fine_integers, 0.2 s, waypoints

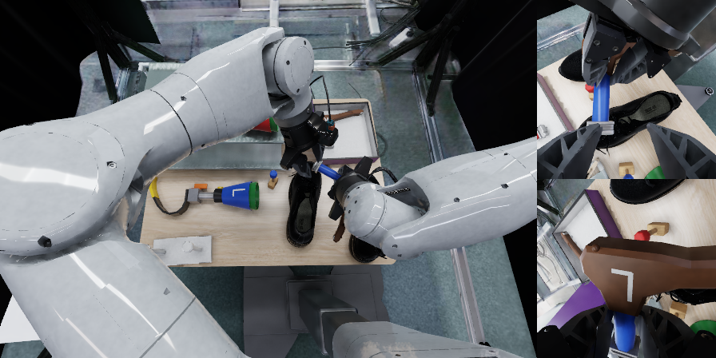R 363 34 221, 56 0 -83, -73 47 -50, 21. L 375 97 265, -30 -36 -88, -83 56 5, 42. Camera 165 202 792, 32 0 -95, -1 -100 0
36265,3395,22137,-13417,22235,-4096,2129,37531,9743,26474,12740,-23513,2517,4167

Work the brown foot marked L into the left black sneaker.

35237,4341,23093,-13981,21756,-4081,0,37638,9612,26865,13199,-23120,2521,4226
